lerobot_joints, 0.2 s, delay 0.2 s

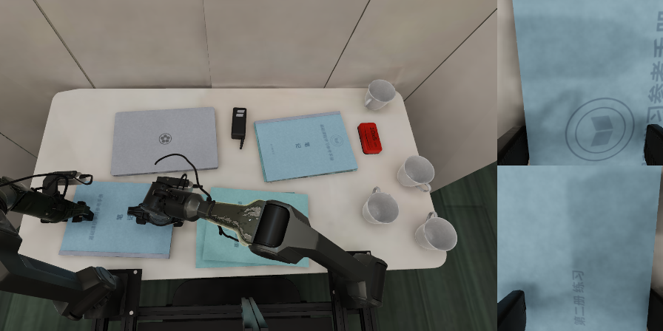R joints 70 143 -116 -1 58 74, 184 196 21, 3 20 -98, -6 -98 -21, 67. L joints 41 104 -43 -15 43 57, 197 426 21, 0 -22 -98, -5 -97 22, 67. Camera -8 1 864, 38 -6 -92, -4 -100 5
{"right_j1.pos": 70.1, "right_j2.pos": 143.0, "right_j3.pos": -115.5, "right_j4.pos": -0.7, "right_j5.pos": 58.1, "right_j6.pos": 73.6, "right_grip.pos": 67, "left_j1.pos": 41.0, "left_j2.pos": 104.5, "left_j3.pos": -43.2, "left_j4.pos": -15.0, "left_j5.pos": 43.0, "left_j6.pos": 56.7, "left_grip.pos": 68}

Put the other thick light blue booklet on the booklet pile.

{"right_j1.pos": 70.5, "right_j2.pos": 140.4, "right_j3.pos": -118.8, "right_j4.pos": -0.3, "right_j5.pos": 61.3, "right_j6.pos": 73.5, "right_grip.pos": 67, "left_j1.pos": 40.1, "left_j2.pos": 99.5, "left_j3.pos": -44.7, "left_j4.pos": -14.0, "left_j5.pos": 51.6, "left_j6.pos": 54.4, "left_grip.pos": 68}
